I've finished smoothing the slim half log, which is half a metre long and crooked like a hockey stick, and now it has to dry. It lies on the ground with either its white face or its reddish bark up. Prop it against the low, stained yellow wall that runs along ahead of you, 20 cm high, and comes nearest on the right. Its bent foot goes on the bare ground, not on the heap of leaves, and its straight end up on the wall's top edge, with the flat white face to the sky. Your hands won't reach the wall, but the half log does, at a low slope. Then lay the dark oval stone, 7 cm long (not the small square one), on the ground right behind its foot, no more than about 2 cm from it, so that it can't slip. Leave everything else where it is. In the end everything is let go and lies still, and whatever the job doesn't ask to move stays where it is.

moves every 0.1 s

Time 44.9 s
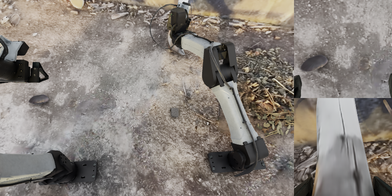C563 R546627441523522595596510475081 L396609327500592540600499502097

R500502499499501499532
R499507498
R499510498497499499500
R499510498497499499500
R499510498497499499500
R499510498497499499500
R499510498497499499500
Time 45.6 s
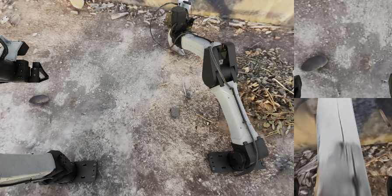C563 R546626441523521595596511474098 L396609327500592540600499502097

R498509498497499499500
R498506499
R498502500
R498501500
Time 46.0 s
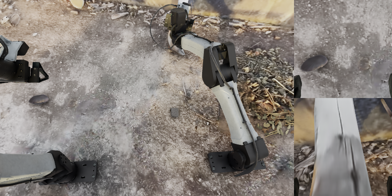C563 R546628441523523594596509474098 L396609327500592540600499502097

hold
hold
hold
R499497498 L500500500500499500486
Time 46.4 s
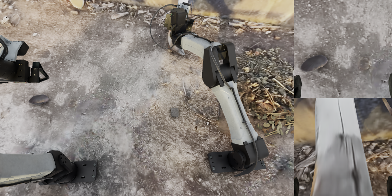C563 R546628441523523595596509474098 L396609327500592540600499502097

R499495495 L500501500500498500486
R497485487 L498503501501493501492
R496468480 L497505501502489502500
R496449474503500502500 L496506500502486503500
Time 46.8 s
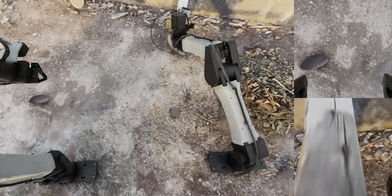C563 R547632436523530593596505474098 L396612327498592539600499508083

R493436472505500503500 L495504501503484505500
R492431472506500503500 L494501503504483506500
R495435471504500503500 L493501503505482506500
R499445469501500503500 L492502503505481506500
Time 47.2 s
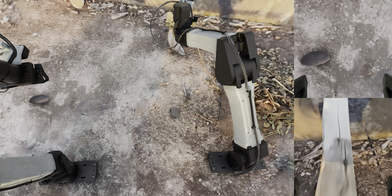C563 R545616427521528594597505476098 L395614327489592539597502522083

R502454467497500502500 L491502503505480506500
R501468476497500502500 L492499503505485506500
R503470475496499502500 L492499503505484506500
R505473471494498502500 L492499502505483506500
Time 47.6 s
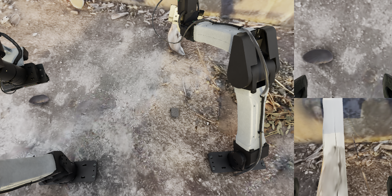C563 R547606420520532592597505477098 L394616327481590538593505536083

R508473465492497502500 L492500502505482506500
R514467465492497503500 L491502502505481507500
R520467465493497503500 L490502502505480507500
R524473466492497503500 L490501502505479507500
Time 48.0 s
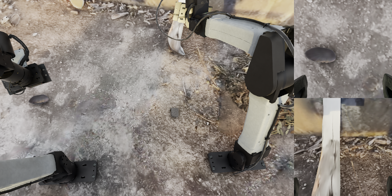C563 R550598409516540590598503481098 L393618327471589536586507551083

R531483467491497502500 L490501502505479507500
R534487468491497502500 L490503501505479507500
R534489467491497501500 L490506500504479507500
R522490476494497501500 L491505499502484506500
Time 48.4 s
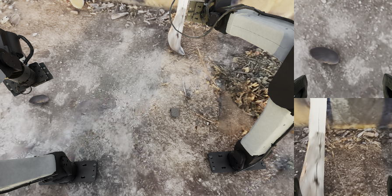C563 R562594400514548587598503482098 L391619328461586534576509565083

R521488476494496500500 L491505500502484506500
R522489474493496500500 L490505499503483506500
R530489469491496500500 L491507500503481506500
R524488476494497500500 L492506499502485506500
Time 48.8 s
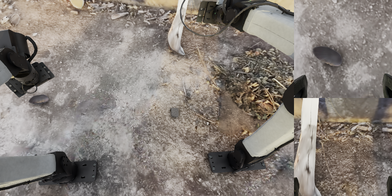C563 R568592394512553584599502484098 L390620328455584530567509574083

R523487475494496500500 L492506499502485506500
R523490472493495500500 L492505498502484506500
R528492467491495500500 L492506498502482507500
R523491474494497500500 L493505498502485506500
